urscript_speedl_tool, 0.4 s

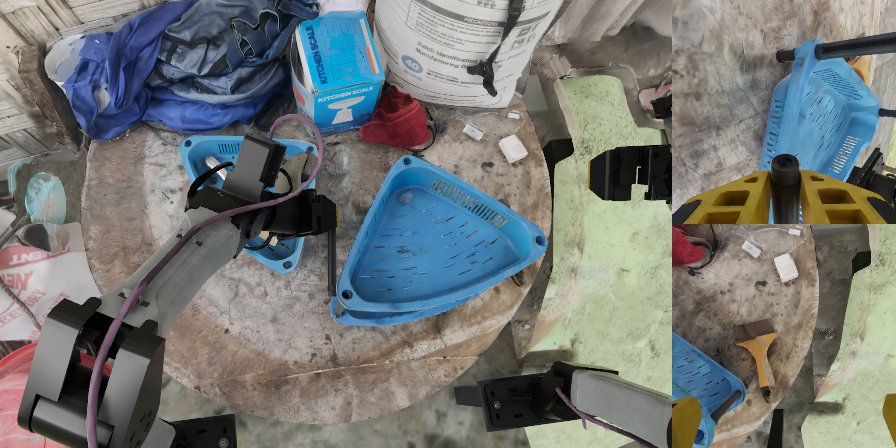R 424 530 265, -3 89 46, 100 0 8, 94. L 35 724 259, 73 67 15, 69 -72 -8, 15. Camera 832, 6 94 33, 100 -7 0

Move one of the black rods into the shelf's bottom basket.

speedl(in_tool([0.000, 0.000, 0.000, 0.00, 0.00, 0.00]), a=5) # right
rq_move(0) # right
speedl(in_tool([-0.017, 0.003, 0.016, -0.17, 0.00, 0.00]), a=5) # left
rq_move(233) # left
